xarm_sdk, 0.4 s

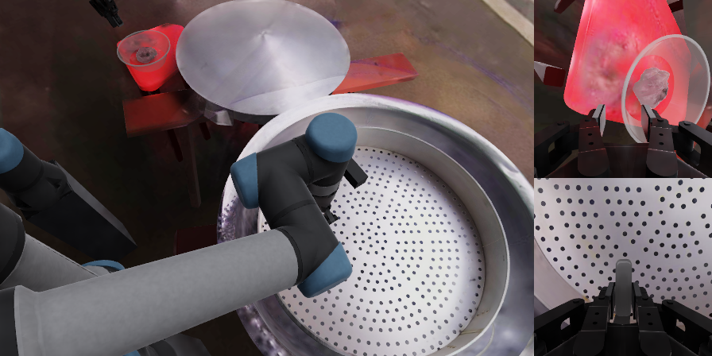R 487 -296 178, 0 1 -100, -13 -99 0, 16. L 489 693 103, 12 -44 -89, 23 -86 46, 37. Camera 228 -459 864, 31 37 -88, 77 -64 0
right.set_servo_cartesian([486.8, -295.9, 178.3, -179.7, 0.2, -7.6])
right.set_gripper_position(163)
left.set_servo_cartesian([488.7, 693.1, 103.1, 152.6, 0.0, 14.9])
left.set_gripper_position(367)

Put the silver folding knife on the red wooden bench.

right.set_servo_cartesian([474.4, -166.4, 212.1, -179.7, 0.2, -7.6])
right.set_gripper_position(4)
left.set_servo_cartesian([489.0, 693.1, 103.4, 152.7, 0.0, 14.9])
